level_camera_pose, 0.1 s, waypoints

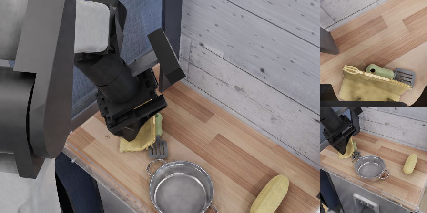R -61 597 429, 39 91 12, 30 -1 -95, 45. Camera 613, 0 78 62, 100 0 0
R485649357539591512530499405045

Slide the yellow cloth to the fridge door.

R479649356530595509532499405047
